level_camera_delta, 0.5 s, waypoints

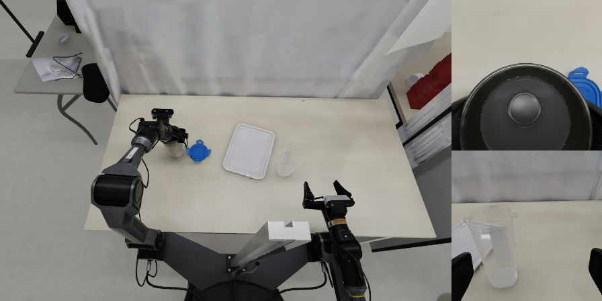R 337 776 264, -7 24 97, 100 3 6, 99. L -213 822 489, 5 89 44, 100 0 -9, 85. Camera 969, 1 89 46, 100 -1 0

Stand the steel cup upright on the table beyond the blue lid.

R500500500 L516450613502499501485
